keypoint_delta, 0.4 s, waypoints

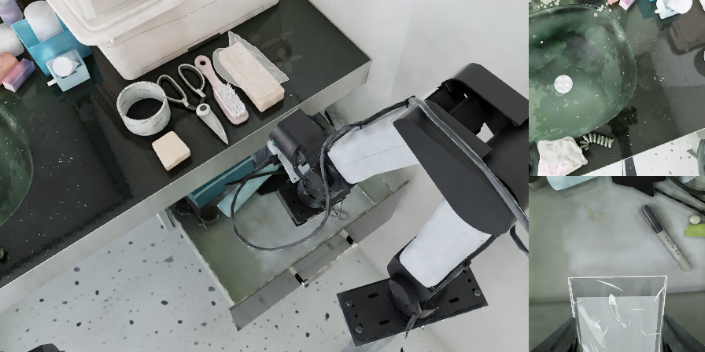R 66 811 368, -13 97 19, 84 1 54, 52. L -382 449 296, -15 87 47, 96 1 28, 98. Camera 1023, 0 89 46, 100 0 0

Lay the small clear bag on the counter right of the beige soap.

R569375563467475551455473552 L500500500
